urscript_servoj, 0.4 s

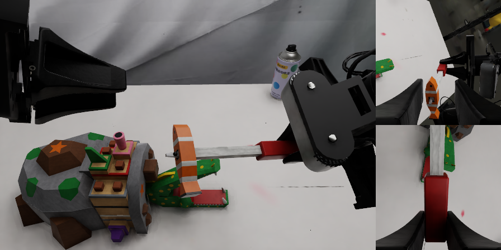R joints 26 68 -59 13 56 -82, 243 -136 225, 34 37 -86, 90 14 41, 20. L joints -15 65 -54 -64 56 21, 228 72 338, 34 -84 -42, -36 -53 76, 32. Camera 27 -15 471, 73 4 -68, 0 -100 -5
servoj([0.4516, 1.1927, -1.0221, 0.2318, 0.9736, -1.4273]) # right
rq_move(204) # right
servoj([-0.2695, 1.1323, -0.9507, -1.1145, 0.9846, 0.3609]) # left
rq_move(174) # left

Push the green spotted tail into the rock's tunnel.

servoj([0.3771, 1.1914, -0.8862, 0.1752, 0.9643, -1.4234]) # right
rq_move(234) # right
servoj([-0.2248, 1.2794, -1.1429, -0.9049, 1.0747, 0.1890]) # left
